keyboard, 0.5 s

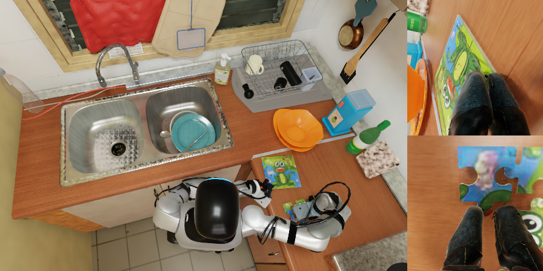R 417 977 156, -17 97 -17, -24 13 96, 12. L 309 997 283, 89 43 16, -32 83 -45, 0. Camera 1010, 2 88 47, 100 -2 0

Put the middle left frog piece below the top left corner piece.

R> f4 s2 x6
